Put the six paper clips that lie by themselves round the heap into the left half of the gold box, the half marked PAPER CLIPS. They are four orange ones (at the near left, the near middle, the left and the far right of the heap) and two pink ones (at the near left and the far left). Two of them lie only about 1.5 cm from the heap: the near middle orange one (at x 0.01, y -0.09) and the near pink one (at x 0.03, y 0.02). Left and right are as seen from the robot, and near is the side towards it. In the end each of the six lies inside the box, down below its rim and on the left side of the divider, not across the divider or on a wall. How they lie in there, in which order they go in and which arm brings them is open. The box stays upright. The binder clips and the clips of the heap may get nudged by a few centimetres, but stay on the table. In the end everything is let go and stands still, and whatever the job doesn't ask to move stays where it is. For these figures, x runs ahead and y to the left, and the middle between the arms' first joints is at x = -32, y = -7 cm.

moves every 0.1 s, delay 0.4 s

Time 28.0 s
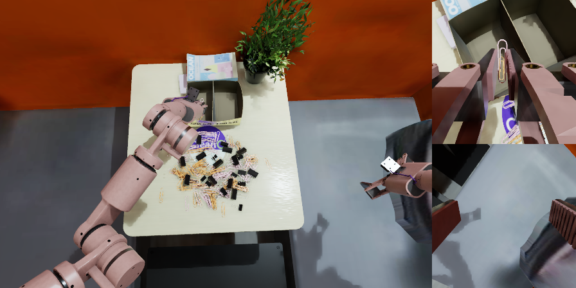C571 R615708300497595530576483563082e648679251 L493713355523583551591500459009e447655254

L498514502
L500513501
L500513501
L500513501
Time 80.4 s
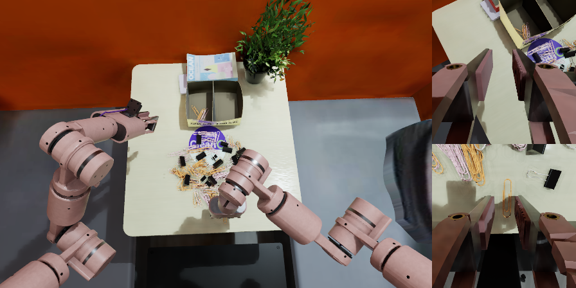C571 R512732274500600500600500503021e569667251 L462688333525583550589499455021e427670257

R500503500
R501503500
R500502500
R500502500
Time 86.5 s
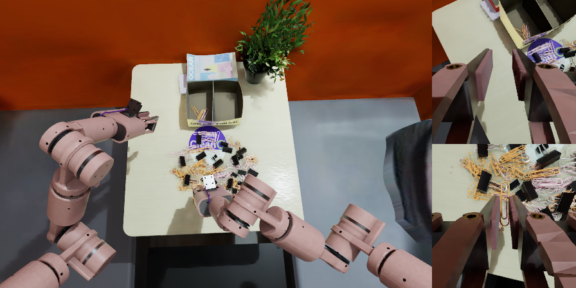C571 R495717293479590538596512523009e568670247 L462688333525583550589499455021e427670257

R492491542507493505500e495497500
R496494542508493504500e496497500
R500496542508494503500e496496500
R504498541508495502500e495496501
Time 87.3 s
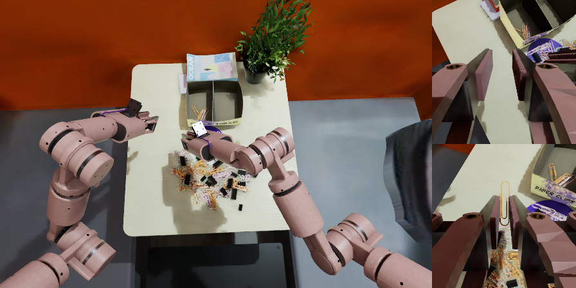C571 R484708327456578545585519550009e563666247 L462688333525583550589499455021e427670257

R513506524506499498500e498498501
R512506520506499498500e499499500
R510506516505499498500e499499500
R508506512503499499500e499499500
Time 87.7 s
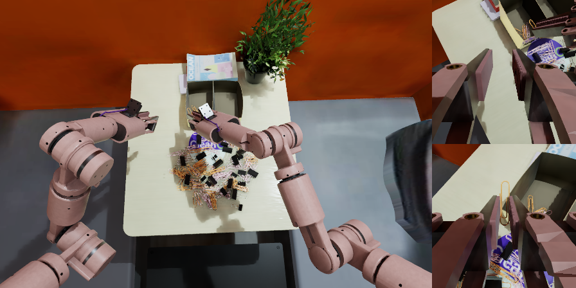C571 R488709346453570553581510558009e562664248 L462688333525583550589499455021e427670257

R506504508502499499500e499499500
R504502504e499500500
R501501501e500501499
hold
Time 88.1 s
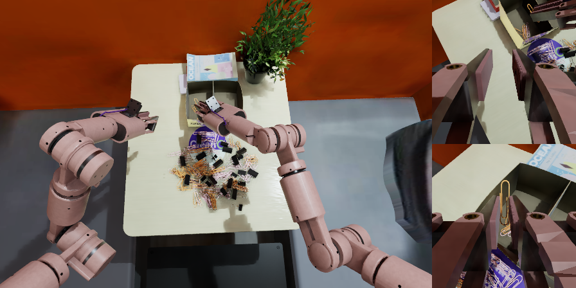C571 R493712354454567558580502560009e561664248 L462688333525583550589499455021e427670257

hold
hold
hold
R498505503
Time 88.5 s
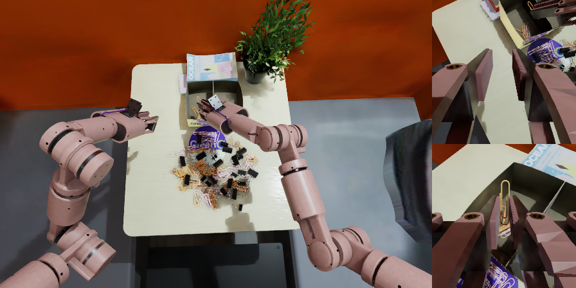C571 R494713356454566559579501561009e561663248 L462688333525583550589499455021e427670257

R496510505500499499500
R497507503
R498508503499500499500
R497512504498499499500
R499507503e509495511
R500507503e508499507
R499512503
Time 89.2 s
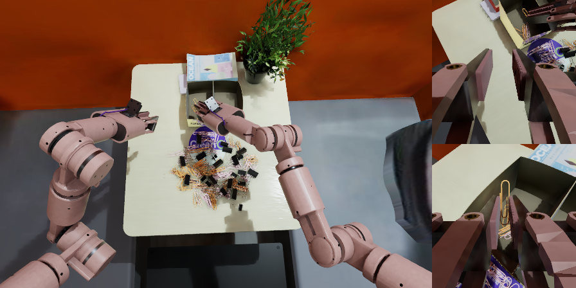C571 R491717356454567558578500562009e562661251 L462688333525583550589499455021e427670257

R499508501
R499507500
R499510501
R500508500
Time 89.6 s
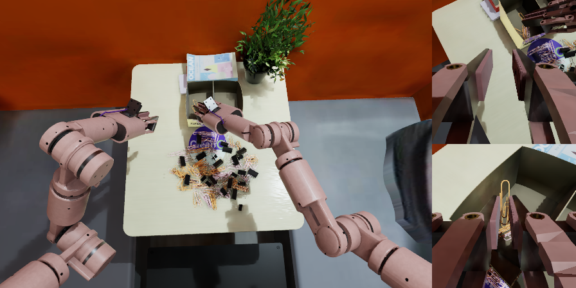C571 R491720357454568556578501563009e564659255 L462688333525583550589499455021e427670257

R500504500
R500502500500500500506
R500500500500500500506
hold
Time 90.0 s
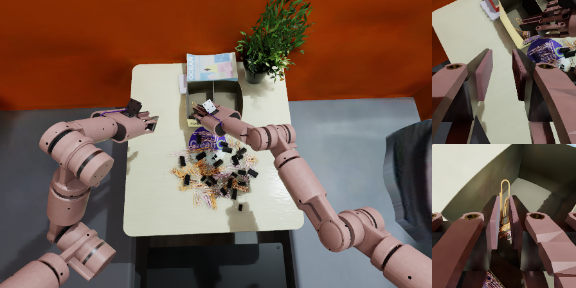C571 R490725357454569556578501563009e565657257 L462688333525583550589499455021e427670257

hold
hold
hold
R501492499
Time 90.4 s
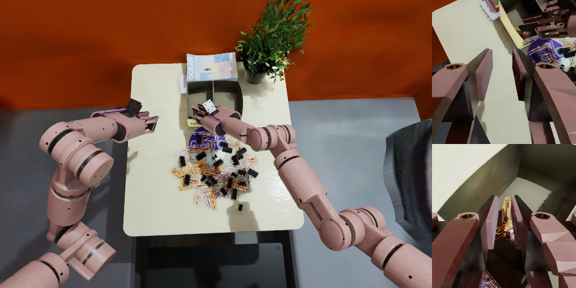C571 R490725358454568557578501563014e565656258 L462688333525583550589499455021e427670257

R501484498
R502480497
R504480494
R506481491500500500507
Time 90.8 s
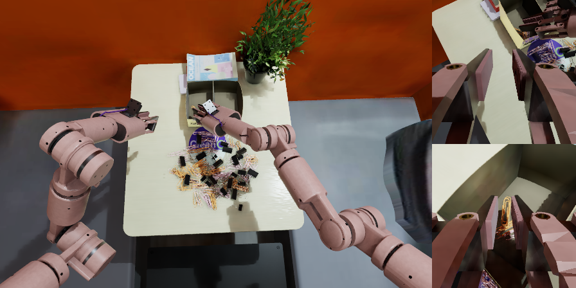C571 R490726358454568557578501563014e565656258 L462688333525583550589499455021e427670257

R507484488500500500507
R508485488501500500505e506518490
R509484488e509518493
R513484485
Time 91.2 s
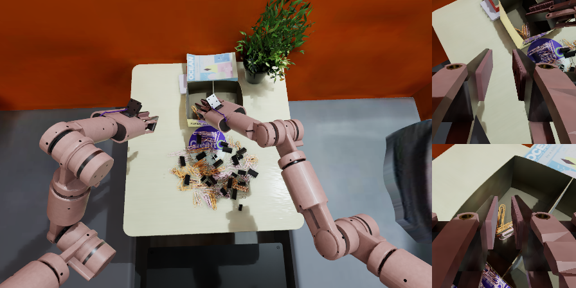C571 R493717358454568557578501562014e564660253 L462688333525583550589499455021e427670257

R515484481
R515485479
R515484479
R511487485e511512498
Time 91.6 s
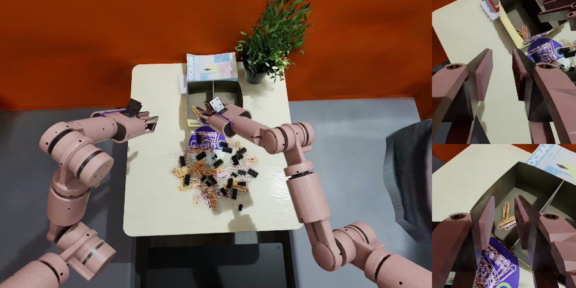C571 R497708351454568557578500563020e565668248 L462688333525583550589499455021e427670257

R508492490e514509503
R506496496
hold
hold
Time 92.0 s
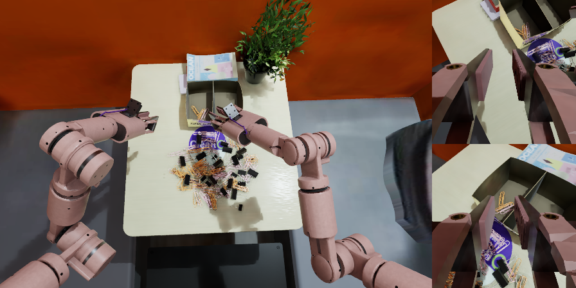C571 R503702343454568557578500562020e566674242 L462688333525583550589499455021e427670257

hold
hold
hold
hold
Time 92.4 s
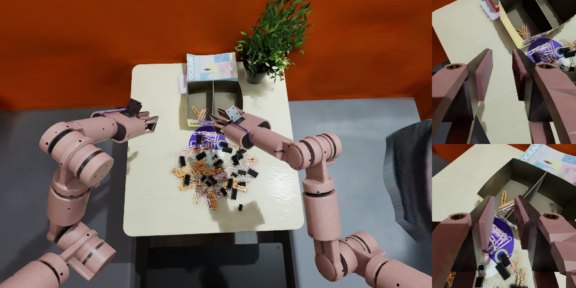C571 R505700341454568557578500562020e569676243 L462688333525583550589499455021e427670257

hold
hold
hold
hold
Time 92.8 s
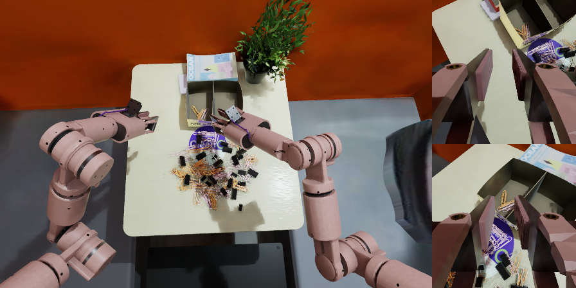C571 R505700341454568557578500562020e569676243 L462688333525583550589499455021e427670257

hold
hold
hold
hold
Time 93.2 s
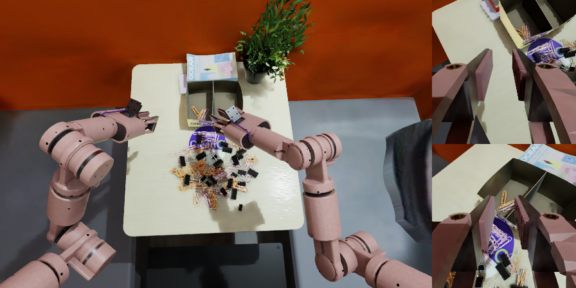C571 R505700341454568557578500562020e569676243 L462688333525583550589499455021e427670257

done
